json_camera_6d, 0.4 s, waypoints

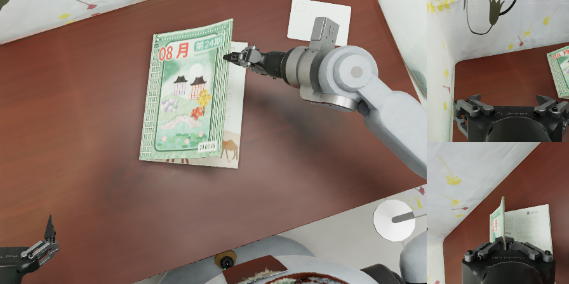R 29 -170 1195, -65 -20 73, 70 22 68, 5. L -343 132 1070, -4 -68 74, 100 -3 3, 102. Camera 1256, 0 -21 -98
{"right": {"position": [0.029, -0.170, 1.195], "rotation": [0.293, -0.956, 0.004, 0.699, 0.218, 0.681], "gripper": 0.005}, "left": {"position": [-0.343, 0.132, 1.070], "rotation": [-0.004, -0.736, -0.677, 0.999, -0.033, 0.030], "gripper": 0.102}}

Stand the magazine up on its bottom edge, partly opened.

{"right": {"position": [-0.023, -0.209, 1.174], "rotation": [0.144, -0.989, -0.026, 0.803, 0.101, 0.587], "gripper": 0.000}, "left": {"position": [-0.343, 0.132, 1.070], "rotation": [-0.004, -0.736, -0.677, 0.999, -0.033, 0.030], "gripper": 0.102}}
